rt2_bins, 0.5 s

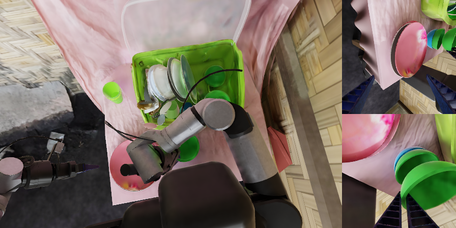R 191 -21 139, 1 -33 -94, 75 -63 22, 11. L 230 333 147, 1 -68 -73, -2 -73 68, 103. Camera 150 17 1076, 24 -5 -97, -22 -98 0

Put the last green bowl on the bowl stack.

0 128 129 111 128 128 128 255 128 128 128 128 128 128 0
